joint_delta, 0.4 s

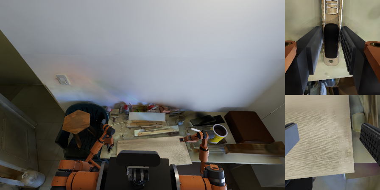R joints 121 -66 -84 -117 30 133 9, 372 -399 183, 25 1 -97, 1 -100 -1, 72. L joints -99 -90 121 -106 -9 123 -24, 348 310 24, -18 4 -98, -17 -99 0, 23. Camera -80 -14 1319, 66 1 -75, 3 -100 1

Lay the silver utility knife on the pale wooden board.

R497498499497500499502500 L489494498469495543493477
